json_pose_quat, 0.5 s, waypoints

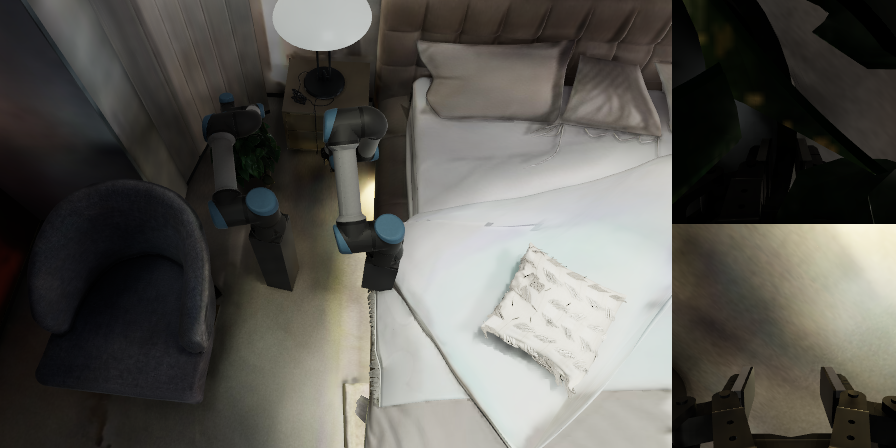R 480 108 359, 1 12 -99, -63 -77 -10, 43. L 623 689 191, -25 -7 -97, 53 82 -20, 15. Camera -804 -236 2303, 45 11 -89, 23 -97 0
{"right": {"position": [0.480, 0.108, 0.359], "rotation": [0.057, -0.941, 0.333, 0.013], "gripper": 0.043}, "left": {"position": [0.623, 0.689, 0.191], "rotation": [0.111, -0.288, -0.949, 0.070], "gripper": 0.015}}

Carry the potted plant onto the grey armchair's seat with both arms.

{"right": {"position": [0.443, 0.289, 0.291], "rotation": [0.174, -0.936, 0.305, -0.035], "gripper": 0.042}, "left": {"position": [0.624, 0.689, 0.191], "rotation": [0.111, -0.287, -0.949, 0.070], "gripper": 0.000}}
